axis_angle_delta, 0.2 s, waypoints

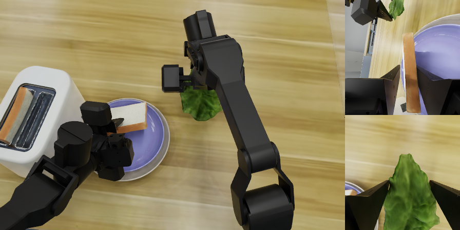R 496 -75 92, 36 7 -93, 14 -99 -1, 71. L 361 100 90, 81 -31 -50, -56 -16 -81, 25. Camera 88 -53 728, 44 5 -89, 11 -99 0

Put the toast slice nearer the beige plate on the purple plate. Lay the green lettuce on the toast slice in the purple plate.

right position: 0.0 0.0 0.0; rotation: -0.45 0.21 0.87 0.1; gripper: 6.9
left position: -0.1 0.0 -0.3; rotation: 0.81 -0.59 -0.01 0.1; gripper: 6.6
